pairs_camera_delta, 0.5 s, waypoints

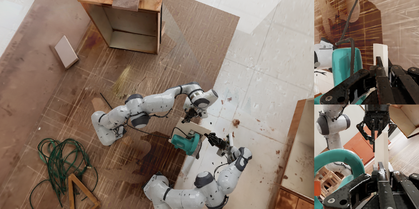R 381 233 1260, -83 -55 -9, 30 -58 76, 8. L 204 131 1256, -50 59 63, 31 -56 77, 8. Camera 1501, -1 -16 -99

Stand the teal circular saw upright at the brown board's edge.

R: position x=-2 y=-1 z=+8 rotation rx=-1.0 ry=+0.1 rz=+0.5 grip=-8 | L: position x=-3 y=+1 z=+10 rotation rx=+0.1 ry=-0.7 rz=+0.1 grip=-8
